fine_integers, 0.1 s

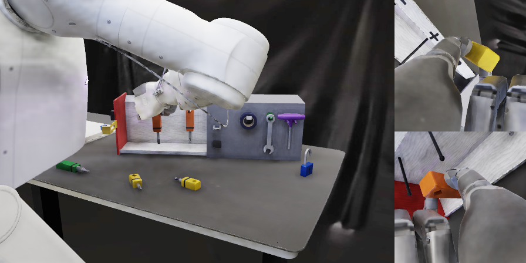R 429 -92 138, 85 38 -37, 41 -91 0, 21, tips -42 -85 195, -40 -113 194, -23 -77 97, -3 -80 91, 15 -86 82. L 545 -71 268, 64 35 -68, 54 -84 7, 22, tips -41 84 196, -41 114 196, -20 77 100, 0 78 93, 19 82 85. Camera -416 -695 397, 84 46 -29, 48 -87 0
42948,-9184,13786,-23616,-5066,-16094,2110,-4188,-8513,19468,-3950,-11268,19413,-2300,-7738,9742,-276,-7966,9094,1497,-8643,8161,54513,-7070,26767,-26200,-8026,-11652,2190,-4109,8358,19579,-4057,11361,19619,-2029,7661,9984,8,7842,9340,1927,8244,8509

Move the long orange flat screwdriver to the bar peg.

41443,-5193,13003,-23256,-4857,-15682,0,-4189,-8509,19470,-3950,-11268,19413,-2295,-7730,9751,-276,-7966,9094,1491,-8651,8154,54497,-7064,26751,-26202,-8023,-11645,0,-4109,8345,19586,-4053,11350,19615,-2029,7661,9984,8,7842,9340,1927,8244,8509
